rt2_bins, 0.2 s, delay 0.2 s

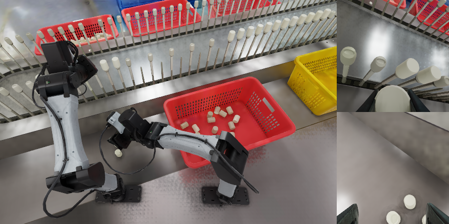R 202 240 193, 21 80 -56, 92 -36 -17, 65. L 374 314 405, 83 10 -55, 39 -81 43, 28. Camera -116 -4 874, 54 3 -84, 2 -100 -2

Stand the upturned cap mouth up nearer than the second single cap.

0 134 122 140 148 132 133 84 119 123 125 99 125 133 195
